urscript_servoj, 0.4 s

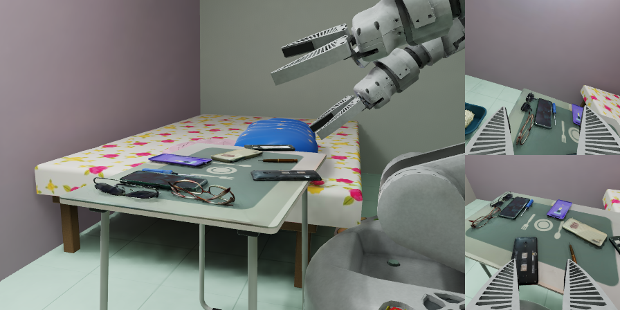R joints -97 -6 -36 -152 -21 -58 -4, 332 4 99, 72 27 -63, 35 -94 1, 79. L joints 122 -17 -13 -167 -20 30 -12, 352 275 241, 93 1 -36, 13 -94 31, 119. Camera 187 941 235, 35 -92 -21, -93 -36 1
servoj([-1.6851, -0.1048, -0.6369, -2.6596, -0.3711, -1.0069, -0.0675]) # right
rq_move(88) # right
servoj([2.1223, -0.3049, -0.2266, -2.9182, -0.3558, 0.5217, -0.2046]) # left
rq_move(2) # left

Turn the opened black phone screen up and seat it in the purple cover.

servoj([-1.6152, -0.0709, -0.6925, -2.5983, -0.3897, -1.0602, -0.0731]) # right
